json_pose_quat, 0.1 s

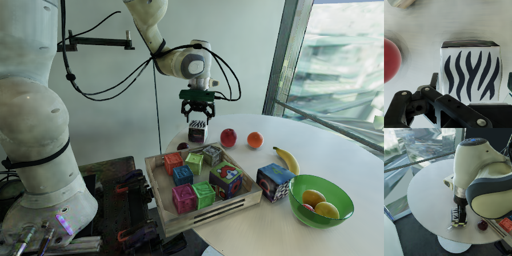R 500 252 87, 0 0 -100, -83 56 0, 87. Camera 188 -454 480, 33 82 -48, 93 -36 2
{"arm": {"position": [0.500, 0.252, 0.087], "rotation": [0.000, -0.467, 0.884, -0.001], "gripper": 0.087}}

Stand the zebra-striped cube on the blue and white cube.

{"arm": {"position": [0.501, 0.250, 0.059], "rotation": [-0.002, -0.480, 0.877, -0.002], "gripper": 0.088}}
